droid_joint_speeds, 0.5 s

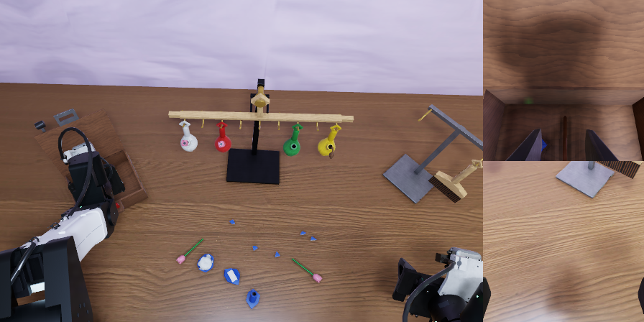R joints -18 24 28 -43 -5 -4, 203 -299 184, 76 -15 -63, -20 -98 0, 96. L joints 13 106 49 15 -13 -9, 433 398 82, 66 39 -64, 50 -86 -1, 32. Camera 66 59 849, 47 -1 -88, 1 -100 2

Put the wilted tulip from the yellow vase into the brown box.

[0.00, 0.00, 0.00, 0.00, 0.00, 0.00, 0.01, -0.32, -0.26, -0.16, -0.05, -0.15, -0.12, 0.63]
